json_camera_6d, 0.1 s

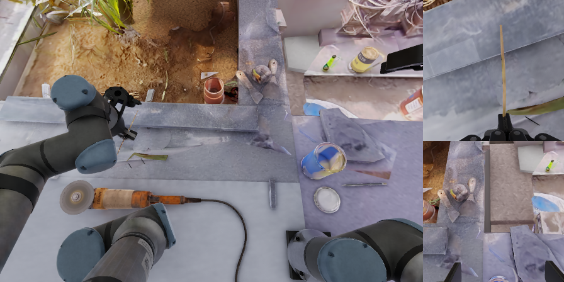R 380 -142 412, 1 -12 99, 100 3 -1, 88. L -294 -17 714, -6 26 96, 93 37 -5, 2. Camera 767, -1 -37 -93
{"right": {"position": [0.380, -0.142, 0.412], "rotation": [0.030, -0.992, -0.122, 0.999, 0.031, -0.008], "gripper": 0.088}, "left": {"position": [-0.294, -0.017, 0.714], "rotation": [0.364, -0.893, 0.264, 0.930, 0.365, -0.046], "gripper": 0.002}}

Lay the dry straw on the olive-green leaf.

{"right": {"position": [0.380, -0.142, 0.412], "rotation": [0.030, -0.992, -0.122, 0.999, 0.031, -0.008], "gripper": 0.088}, "left": {"position": [-0.246, 0.041, 0.746], "rotation": [0.363, -0.892, 0.268, 0.930, 0.364, -0.049], "gripper": 0.002}}
